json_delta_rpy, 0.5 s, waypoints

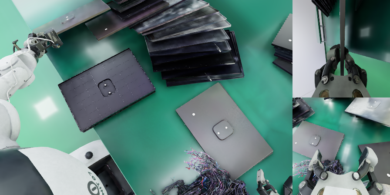R 564 -327 181, 79 24 -56, 30 -96 1, 120. L 185 648 156, 55 69 -47, -1 -56 -83, 3. Camera 251 -13 908, 17 24 -96, 81 -58 0

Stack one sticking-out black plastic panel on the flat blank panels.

{"left": {"position": {"x": -14.4, "y": -23.0, "z": 49.7}, "rotation": {"roll": 26.9, "pitch": -1.3, "yaw": -1.0}, "grip": 0.00}}
